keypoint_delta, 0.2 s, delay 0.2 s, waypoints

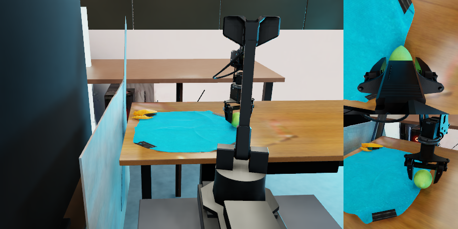R 203 327 878, 0 100 1, 95 0 31, 55. Camera 358, 0 34 94, 100 0 0

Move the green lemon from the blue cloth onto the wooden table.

R500502500552499517448499482
